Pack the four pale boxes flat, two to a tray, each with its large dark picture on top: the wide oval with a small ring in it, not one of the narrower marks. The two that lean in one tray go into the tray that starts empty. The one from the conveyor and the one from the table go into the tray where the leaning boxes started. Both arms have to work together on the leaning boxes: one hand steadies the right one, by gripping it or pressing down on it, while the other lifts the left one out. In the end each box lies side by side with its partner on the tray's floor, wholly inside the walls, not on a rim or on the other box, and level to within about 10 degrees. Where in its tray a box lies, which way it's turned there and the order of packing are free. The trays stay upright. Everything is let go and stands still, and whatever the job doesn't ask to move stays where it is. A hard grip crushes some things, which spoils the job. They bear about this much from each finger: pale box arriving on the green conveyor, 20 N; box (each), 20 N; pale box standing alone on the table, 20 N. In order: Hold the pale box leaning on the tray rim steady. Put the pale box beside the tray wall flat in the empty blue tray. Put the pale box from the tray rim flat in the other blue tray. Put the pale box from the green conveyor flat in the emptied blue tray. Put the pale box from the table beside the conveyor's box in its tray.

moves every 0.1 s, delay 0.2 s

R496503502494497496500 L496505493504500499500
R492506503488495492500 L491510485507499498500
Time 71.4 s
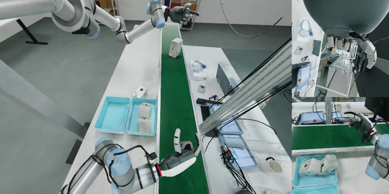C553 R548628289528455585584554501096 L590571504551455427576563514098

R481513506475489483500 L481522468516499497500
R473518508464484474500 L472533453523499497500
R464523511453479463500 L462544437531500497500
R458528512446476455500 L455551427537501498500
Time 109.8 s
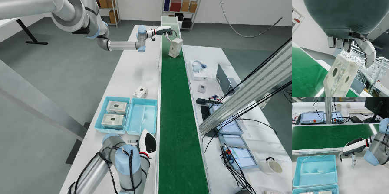C553 R489677297440572536578541548090 L569637541572540443566486573090

L500501500
hold
hold
hold
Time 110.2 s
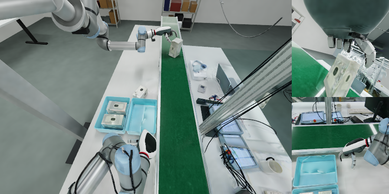C553 R489677297440572536578541548090 L569638541572539443566486574090

L507503511501499498500
L514507521503498497500
L516511522503498496500
L515514518504498496500
L514512516503499497500
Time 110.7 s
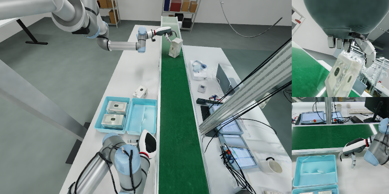C553 R489677297440572536578541548090 L571639544573539444565484574090

L514508514
L514505514500500500500
L515503514498500501500
L511503510494500506500
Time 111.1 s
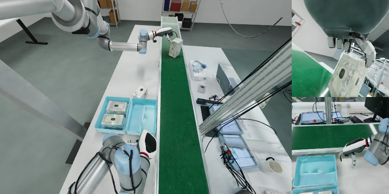C553 R489677297440572536578541548090 L574642549575539446564481575090

L508505506489500510500
L504507503487500513500
L502507501485500514500
L501508500486500512500
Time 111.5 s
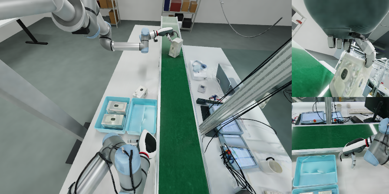C553 R489677297440572536578541548090 L577643551573539444565488575090

L500509499488500511500
L500516499493500506500
L500522499498500502500
L500526500
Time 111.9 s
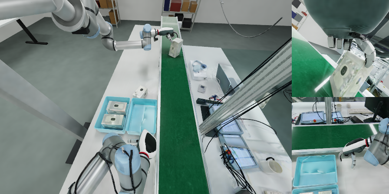C553 R489677297440572536578541548090 L577646551569540439565503576090

L500529499
L500524500499500501496
L499519500497500502500
L500511500497500503493
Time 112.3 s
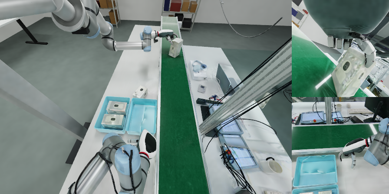C553 R489677297440572536578541548090 L577652551569540439565503576090

L500506500498500502494
L500502500499500502492
hold
L499500501500500501492
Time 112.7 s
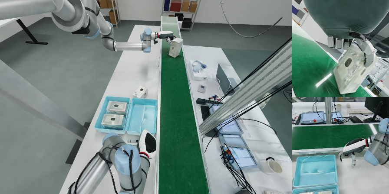C553 R489677297440572536578541548090 L577654551568540438565506576085

L499499501500500501492
L499492500500500500492
L500484500
L499472498501501501490
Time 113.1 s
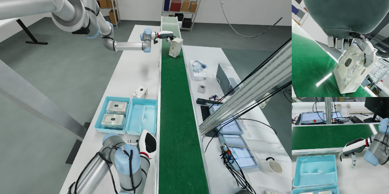C553 R489677297440572536578541548090 L577654551568540438565507576085

L499460496
L492455480506504504490
L485453466511507507490
L472459439519512511490
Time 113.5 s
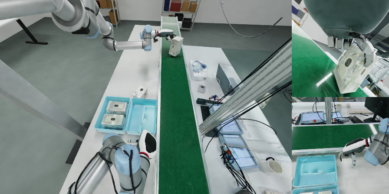C553 R489677297440572536578541548090 L576648551567541438565507576085

L461466418526517515490
L451477399532522517490
L444485388536526518490
L440493382538529517490
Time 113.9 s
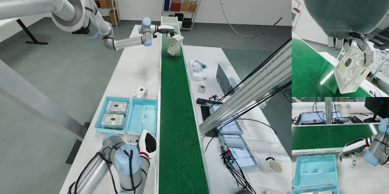C553 R489677297440572536578541548090 L570639535556558440572502569085

L437498379539531516490
L436502377538533514490
L435504377537535513490
L435506377536537511490
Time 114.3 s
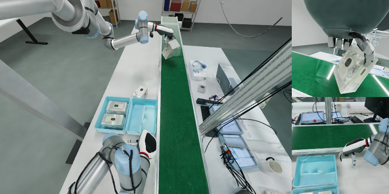C553 R489677297440572536578541548090 L556637507532582452587495549085

L434507377534539510490
L434508378532541508490
L434508378530543506490
L435509382527543504490
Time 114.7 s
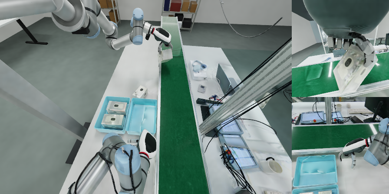C553 R489677297440572536578541548090 L541639477511595472598494518085

L437509386524544503490
L446508404519537502490
L456506422514531501490
L470504448509521501490
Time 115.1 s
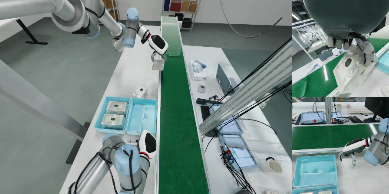C553 R489677297440572536578541548090 L526641449501600492598498482085

L481502468505514500490
L489501482503508500490
L494500491501504500490
L497500495
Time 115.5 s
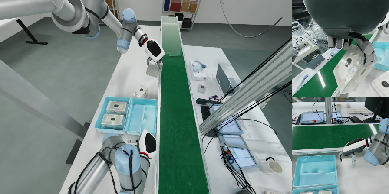C553 R489677297440572536578541548090 L519643436499600499594500465085

L498499497
hold
hold
hold
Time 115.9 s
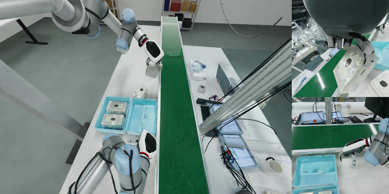C553 R489677297440572536578541548090 L519643435499600499593500464085

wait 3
L496503493501503500490
L491506486501506500490
L480512467502514501490
L470518451503521501490
L461525432504529501490
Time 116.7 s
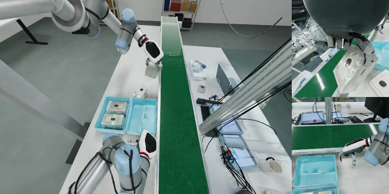C553 R489677297440572536578541548091 L517643433499600500592501461085

L456531419504535500490
L454537410504539498490
L454540405504542496490
L456543402503543493490
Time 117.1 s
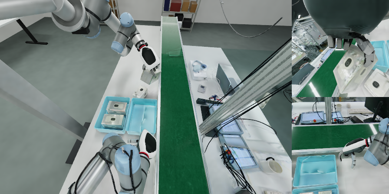C553 R489677297440572536578541548091 L508650417499600504580503440085

L458545400502543491490
L461548399501542489490
L463550399501541487490
L467552399500540485490
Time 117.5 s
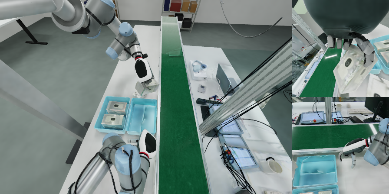C553 R489677297440572536578541548091 L498660393507600506553501415085

L470554399500538483490
L474558400499536482490
L476561401499533482490
R501503508501500499500 L480565409499528483490
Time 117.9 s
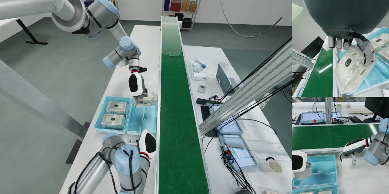C553 R489677297440572536578541548091 L491673369521598502523497403085

R502505516 L483568418499524484490
R504513534503500496500 L489565436499517486490
R507519551505501494500 L495561452499512488490
R507528562505501492500 L498553469499507492490
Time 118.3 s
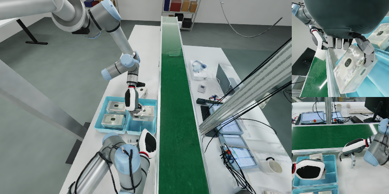C553 R489678299440572536578541548091 L487688348534594495499495400085

R506536567506501492500 L499546482499504495490
R503541558505501493500 L500537491500502497490
R500544548504501495500 L500530496
R497541532503501496500 L500521499500500499517
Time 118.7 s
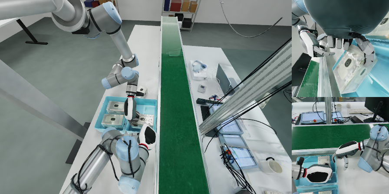C553 R490686313445574540581534549091 L486700340540591492493494400085

R495538521 L500514500500500500517
R495531512 L500511500500500500514
R495527506 L500509500500500500505
R496519503 L500508501500500500505
